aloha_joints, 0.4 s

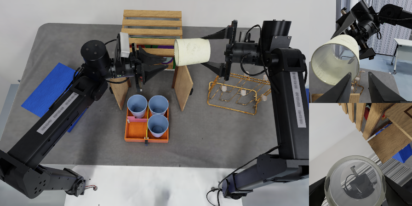R joints 0 95 108 -53 -65 84, 387 -142 379, 31 90 -30, -60 -6 -80, 68. L joints -26 89 79 11 55 -6, 331 -20 387, 16 -99 -1, -98 -16 11, 22. Camera 1 1 855, 40 0 -92, 2 -100 1
[-0.446, 1.545, 1.387, 0.186, 0.955, -0.107, 0.25, 0.008, 1.657, 1.877, -0.933, -1.132, 1.458, 0.76]

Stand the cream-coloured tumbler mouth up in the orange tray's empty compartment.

[-0.458, 1.559, 1.397, 0.192, 0.941, -0.106, 0.25, 0.007, 1.657, 1.880, -0.931, -1.134, 1.463, 0.51]
